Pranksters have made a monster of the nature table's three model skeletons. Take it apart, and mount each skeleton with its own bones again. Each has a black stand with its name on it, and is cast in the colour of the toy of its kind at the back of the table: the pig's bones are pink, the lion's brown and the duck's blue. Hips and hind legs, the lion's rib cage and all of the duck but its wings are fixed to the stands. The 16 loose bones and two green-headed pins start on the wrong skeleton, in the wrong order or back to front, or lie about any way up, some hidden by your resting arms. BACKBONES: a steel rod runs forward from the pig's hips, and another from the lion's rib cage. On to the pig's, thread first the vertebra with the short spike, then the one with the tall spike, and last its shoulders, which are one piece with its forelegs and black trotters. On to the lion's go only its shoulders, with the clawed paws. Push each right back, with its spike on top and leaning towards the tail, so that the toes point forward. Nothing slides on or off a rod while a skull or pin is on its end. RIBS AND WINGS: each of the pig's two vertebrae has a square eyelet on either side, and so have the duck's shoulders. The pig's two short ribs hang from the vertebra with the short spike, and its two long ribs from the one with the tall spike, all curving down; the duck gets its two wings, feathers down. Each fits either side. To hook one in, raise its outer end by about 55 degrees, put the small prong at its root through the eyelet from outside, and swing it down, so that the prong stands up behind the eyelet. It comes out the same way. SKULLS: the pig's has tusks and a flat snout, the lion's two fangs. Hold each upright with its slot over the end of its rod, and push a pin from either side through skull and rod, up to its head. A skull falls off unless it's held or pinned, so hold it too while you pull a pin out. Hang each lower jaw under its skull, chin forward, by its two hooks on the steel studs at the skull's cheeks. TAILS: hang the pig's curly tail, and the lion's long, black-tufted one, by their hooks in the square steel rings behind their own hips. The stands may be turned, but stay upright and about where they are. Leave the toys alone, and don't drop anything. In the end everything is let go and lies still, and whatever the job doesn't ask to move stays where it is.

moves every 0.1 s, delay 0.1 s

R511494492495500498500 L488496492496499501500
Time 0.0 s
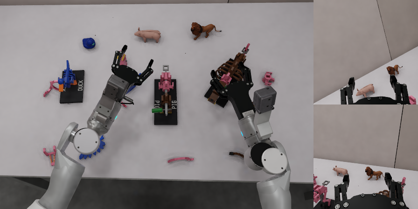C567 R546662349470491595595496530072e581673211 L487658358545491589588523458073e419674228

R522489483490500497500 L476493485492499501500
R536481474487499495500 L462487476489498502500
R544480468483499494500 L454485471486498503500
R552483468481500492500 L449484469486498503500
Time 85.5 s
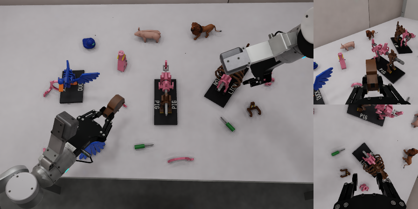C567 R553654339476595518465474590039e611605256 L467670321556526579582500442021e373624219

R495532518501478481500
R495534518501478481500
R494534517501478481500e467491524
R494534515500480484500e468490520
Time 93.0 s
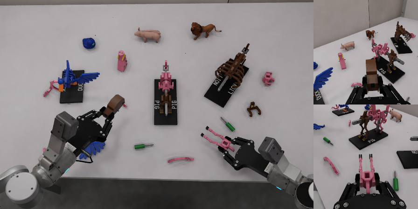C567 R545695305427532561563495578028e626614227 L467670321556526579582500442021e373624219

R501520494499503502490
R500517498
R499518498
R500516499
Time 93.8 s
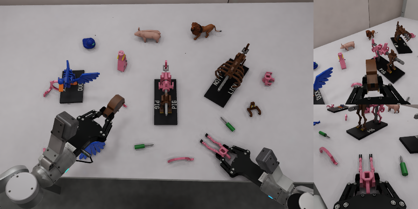C567 R546706303429530564567499575028e623621232 L467670321556526579582500442021e373624219

hold
R500500499499499500514
R500500499500499500512
R501500501500500500510
hold
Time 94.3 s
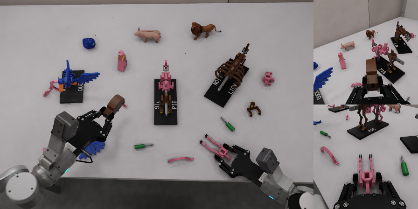C567 R546706302428530563566499575038e623621231 L467670321556526579582500442021e373624219

hold
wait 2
R509496493
R518493485
R521490482501500499500
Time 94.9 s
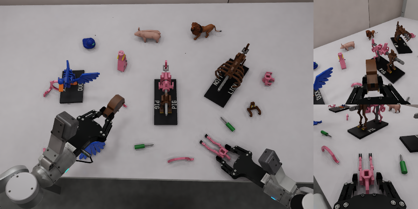C567 R548705301428530563566499575038e624619229 L467670321556526579582500442021e373624219

R518489483501498498500
R506485491503493494500
R495482500506488489500
R486475506508484486500
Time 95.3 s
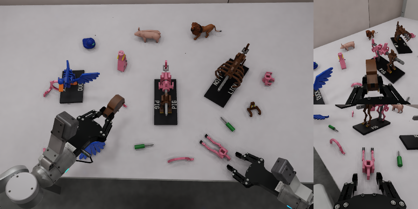C567 R552701294426534558559493580038e627613222 L467670321556526579582500442021e373624219

R483472508510481483500
R481469510511480483500
R480469510510480483500
R480469509510480482500
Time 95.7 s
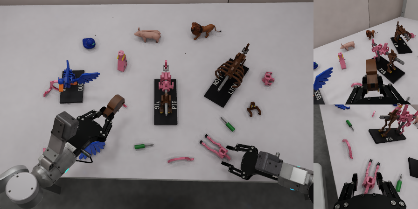C567 R545692296422549540529471591038e627609219 L467670321556526579582500442021e373624219

R480468509511479482500
R479469510511479483500
R479471511511479483500
R478475513510479482500
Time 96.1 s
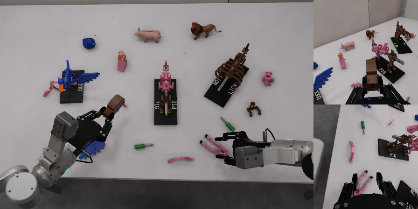C567 R538681299429566524490457590038e626607224 L467670321556526579582500442021e373624219

R478479515510479482500
R477484519511479483500e484501541
R477489521510479482500e479501545
R475495523509479482500
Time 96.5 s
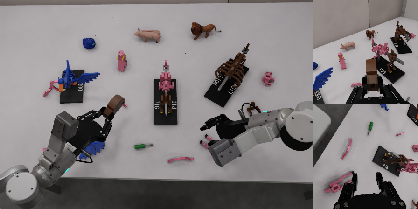C567 R530675305444582513451455574038e621606239 L467670321556526579582500442021e373624219

R474498527510479483500
R475500528510479483500
R475501527509479482500
R475501527509480481500
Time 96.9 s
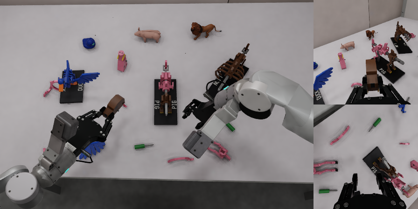C567 R520675316465593509420465548038e608604259 L467670321556526579582500442021e373624219

R475501528509480481500
R475502528509479482500
R476502528509479482500
R480505524508483484500e450481518
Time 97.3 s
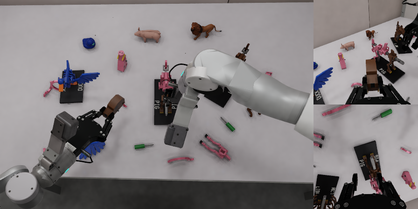C567 R511676327488598514402486517038e588599274 L467670321556526579582500442021e373624219

R483507520507487487500e456482512
R494510514504493492500
R498513507501498498500
R501510502
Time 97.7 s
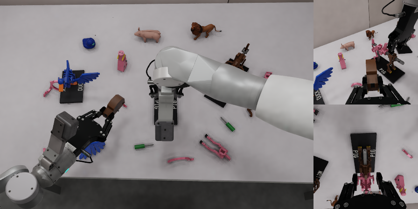C567 R505679335500598521400500501038e574595279 L467670321556526579582500442021e373624219

R500504499e498497500
Re498495500
hold
hold
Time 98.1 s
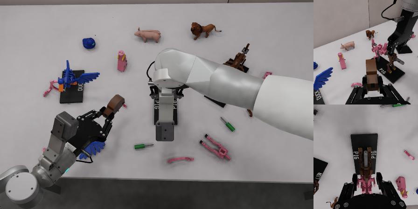C567 R505681335500598520400500501038e573595279 L467670321556526579582500442021e373624219

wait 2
R500508501
R500514502
R501514501
R501511501
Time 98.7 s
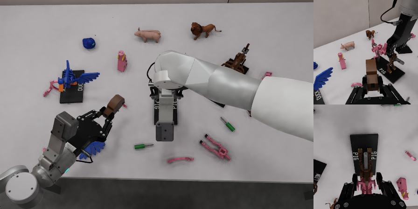C567 R505684336500598521400500501038e572596280 L467670321556526579582500442021e373624219

R500510501
R500510501e495499501
R500508500e495497501
R502506502
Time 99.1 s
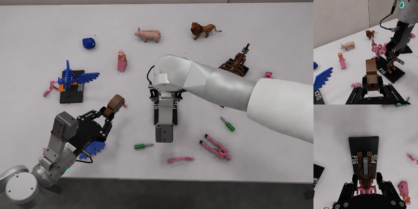C567 R505688336500598520400500501038e571597280 L467670321556526579582500442021e373624219

R501506502
R500507501
R500506499499500500492
R500503499500500500492
